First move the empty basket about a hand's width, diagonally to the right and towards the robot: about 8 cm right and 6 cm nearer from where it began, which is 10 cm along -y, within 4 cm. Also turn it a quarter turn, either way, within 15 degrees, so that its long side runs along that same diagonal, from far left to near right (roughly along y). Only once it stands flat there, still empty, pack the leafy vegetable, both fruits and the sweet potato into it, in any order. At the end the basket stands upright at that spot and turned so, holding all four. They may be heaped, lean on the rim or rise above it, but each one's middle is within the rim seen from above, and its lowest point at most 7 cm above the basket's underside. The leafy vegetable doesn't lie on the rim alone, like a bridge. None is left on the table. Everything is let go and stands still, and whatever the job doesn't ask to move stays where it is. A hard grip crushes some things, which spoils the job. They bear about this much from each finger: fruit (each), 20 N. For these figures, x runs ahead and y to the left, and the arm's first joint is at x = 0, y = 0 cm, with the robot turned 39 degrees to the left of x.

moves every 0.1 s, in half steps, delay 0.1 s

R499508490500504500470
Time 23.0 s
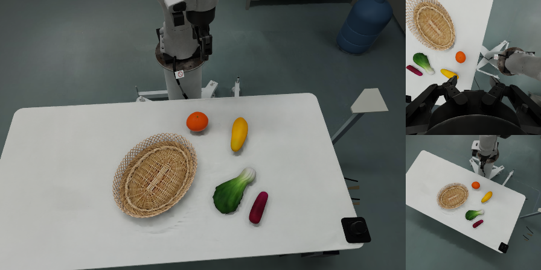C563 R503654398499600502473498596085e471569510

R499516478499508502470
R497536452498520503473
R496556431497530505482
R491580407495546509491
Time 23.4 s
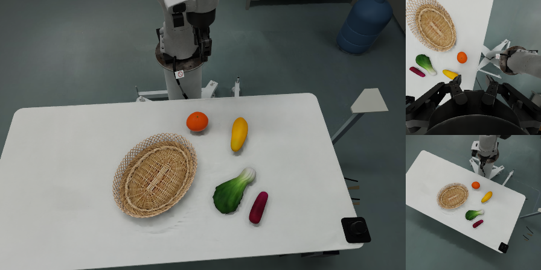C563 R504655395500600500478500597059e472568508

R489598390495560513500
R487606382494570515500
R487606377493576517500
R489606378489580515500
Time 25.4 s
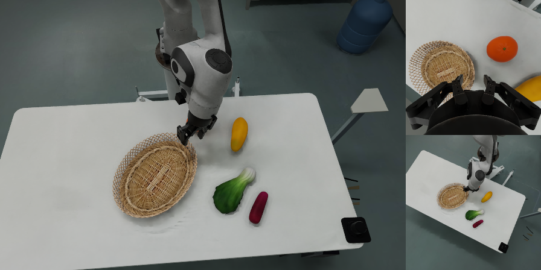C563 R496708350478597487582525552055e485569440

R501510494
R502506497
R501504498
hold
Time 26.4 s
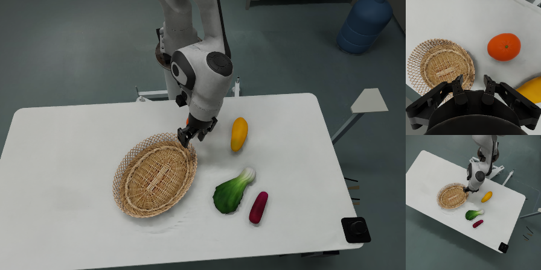C563 R496709348478597486581526553055e486571438

R488554500501492498500
R492554502
R493548500
R498532499502500501460
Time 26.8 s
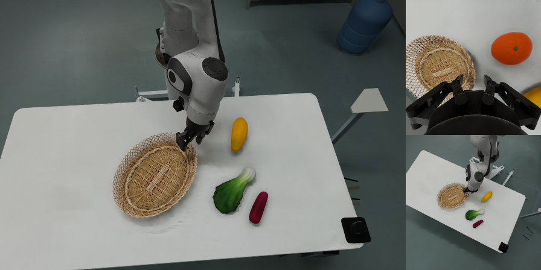C563 R494716348479597485579526556055e485573434

R500516496500500500460
R503506495500500500460
R503500495500500500460
R499498497500500500467
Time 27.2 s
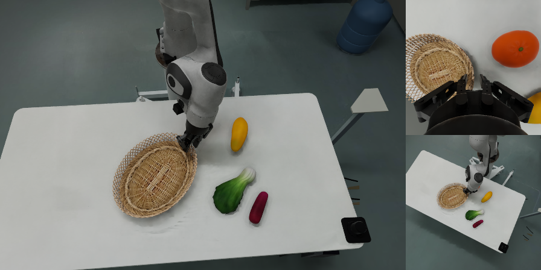C563 R494719348479597485579526556029e485574432

R499500497500500500476
R500500500500500500485
R500500500500500500494
R501502503500500500494
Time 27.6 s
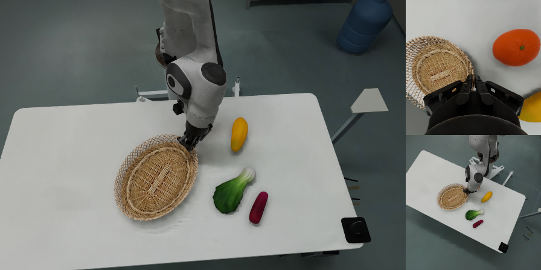C563 R494718348479597485579526556006e485574432

R501502503500500500494
R501492503
R501482503
R501472503
R501462503
R501462503
R500466504
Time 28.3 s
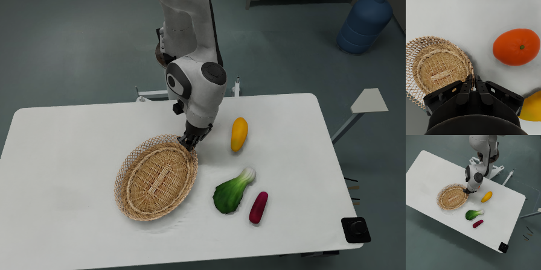C563 R494718347479597484579526556006e485574432

R498470508
R498474511
R498476511
R498476511
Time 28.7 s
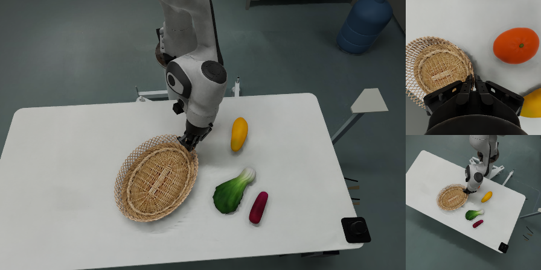C563 R495716347480597484579526555006e485574433

R496478511
R496484511
R494490510
R495498509
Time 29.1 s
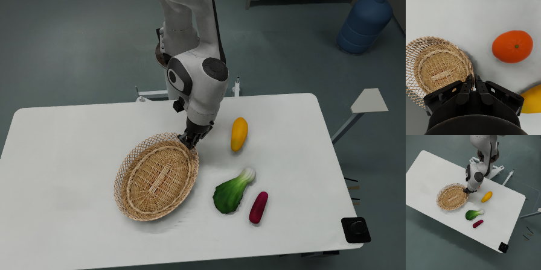C563 R495714347479597485579526556006e485572435

R495504504
R497506501
R499504497
R503504495
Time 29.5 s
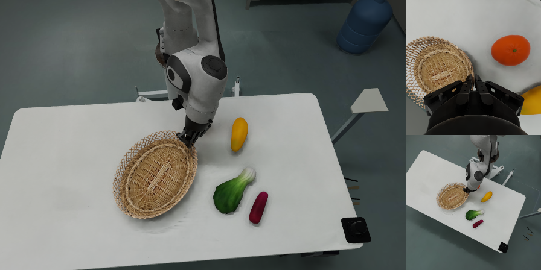C563 R494713349479597485579526556006e485572436

R503502495
R503502495
R503502495
R501502494
R501502494
R501502494
R493502500500494500494
R484504507500490500494
R465504521500478500494
R448504535498470499494
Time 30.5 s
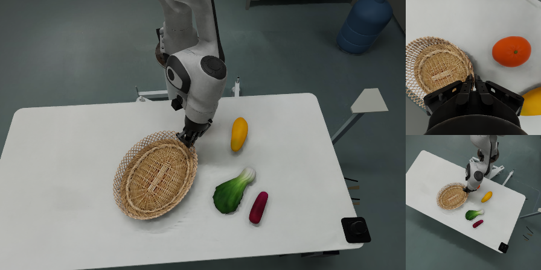C563 R493713349479597485577526558006e484572436

R422502552498458499494
R403496564498448499494
R390490571497442498494
R385486572496438500494
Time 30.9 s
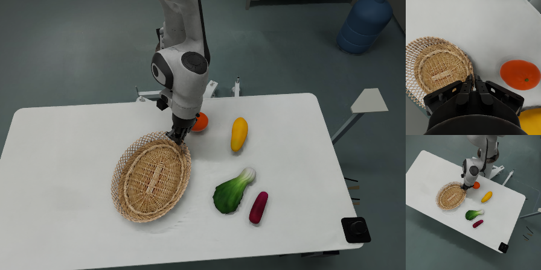C563 R482716354483597483564524573006e480571438

R385486568496434500494
R388486563496434500494
R391486553496432500494
R394488545497432498494
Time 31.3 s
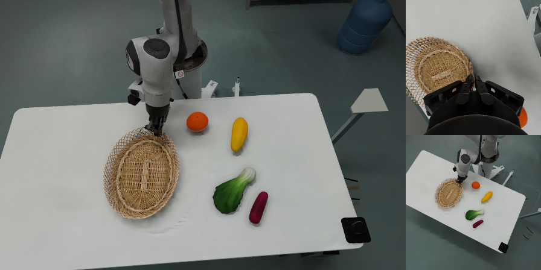C563 R464715362490597478538524589006e472569443

R393488533496430500494
R388490526496426500494e398504557
R377490517494420499494e376516563
R369496508495416497494e358528566
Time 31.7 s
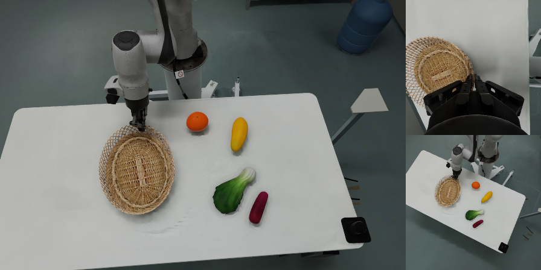C563 R450714366496597476512524596006e463569448

R367502495498412496494e342544566
R366502476497408494494e333558566
R377502453496412491494e332572556
R398506437495420488494
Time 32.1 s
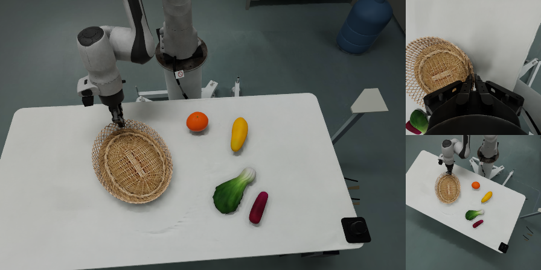C563 R430713369503598478473522594006e449571456

R432514433495432488494
R457522434495440488494
R480528447496454491494
R490530457498464492494
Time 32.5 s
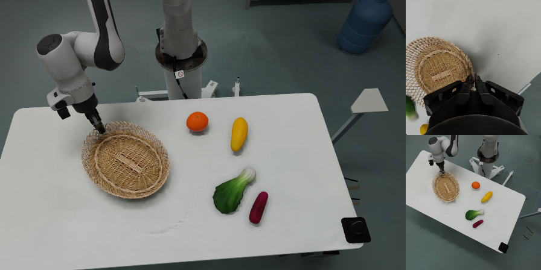C563 R416712362512597479444524580006e433579461

R500534472500476493494
R505536482500486496494
R509532489502492497494
R508528493504494498494
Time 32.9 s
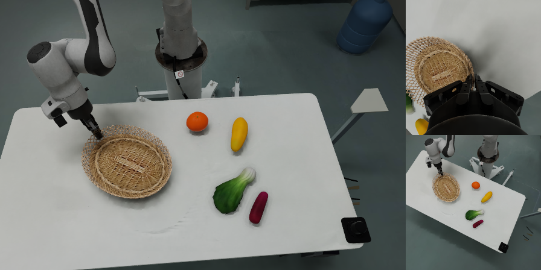C563 R415715358516596479437527573006e426585461

R507522495503494499526
R505520496504496500526
R505520496504496500525
R506520497504496500516
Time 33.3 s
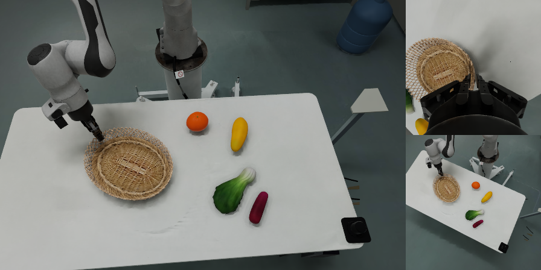C563 R415715358517596479437527572020e425586461

R507520500503496499508
R504514500
R502508501
hold
